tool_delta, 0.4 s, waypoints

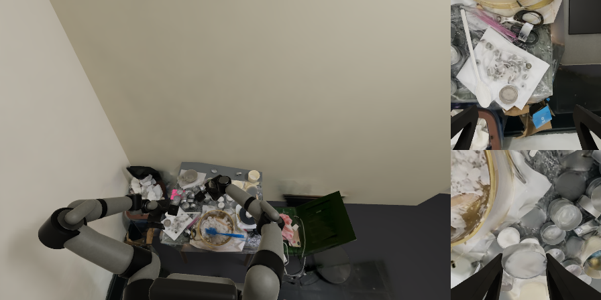R -27 1069 585, -2 100 0, -59 -2 81, 39. L -257 1022 436, 30 95 -3, -12 1 -99, 89. Camera 1177, 2 76 65, 100 -3 0

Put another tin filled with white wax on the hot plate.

R440411484501498561488 L500500500500500500501
